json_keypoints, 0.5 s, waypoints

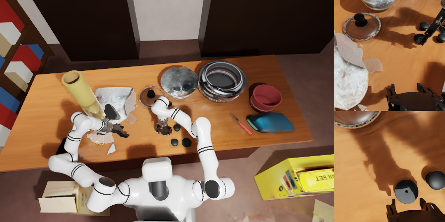R 373 -13 38, 0 -1 -100, -16 -99 1, 61. L 359 221 102, 24 -35 -90, -82 -58 0, 61. Camera -109 -41 1102, 51 1 -86, -3 -100 -2
{"right": {"points": [373.1, -12.6, 157.9, 379.8, 26.7, 37.7, 366.5, -53.2, 38.1]}, "left": {"points": [329.5, 263.6, 210.6, 325.5, 197.9, 102.4, 392.0, 244.7, 102.0]}}

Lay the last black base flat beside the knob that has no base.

{"right": {"points": [380.5, -14.1, 134.2, 387.6, 25.5, 14.0, 373.0, -55.2, 14.5]}, "left": {"points": [329.5, 263.5, 210.9, 325.4, 197.9, 102.6, 392.1, 245.0, 102.3]}}
